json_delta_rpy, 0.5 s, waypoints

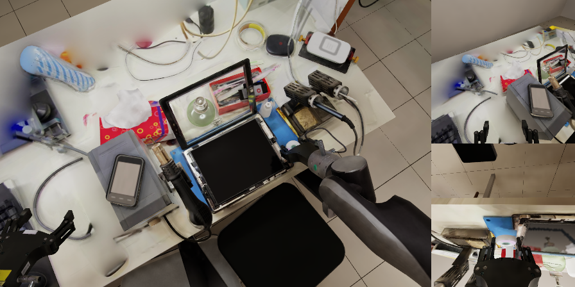R 412 -473 45, 48 -2 -88, -8 99 -7, 44. L 405 72 242, 66 -26 -71, -36 -93 0, 69. Camera 325 -200 756, 22 -11 -97, -32 -95 3

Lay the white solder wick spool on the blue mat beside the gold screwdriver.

{"right": {"position": {"x": -0.6, "y": -12.9, "z": -2.7}, "rotation": {"roll": -0.9, "pitch": 0.9, "yaw": -2.4}, "grip": 0.40}, "left": {"grip": 1.00}}
